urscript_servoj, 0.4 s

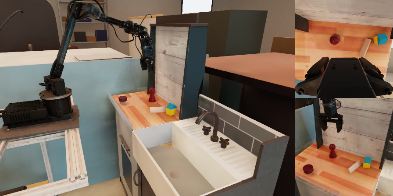R joints 23 25 -11 -5 69 18, 378 147 174, 13 -6 -99, 11 -99 7, 56. Camera 65 -680 362, 33 88 -35, 94 -35 0
servoj([0.4092, 0.4363, -0.1889, -0.0913, 1.2096, 0.3103])
rq_move(0)

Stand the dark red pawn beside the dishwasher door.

servoj([0.4004, 0.6790, -0.3930, -0.0083, 1.2379, 0.1358])
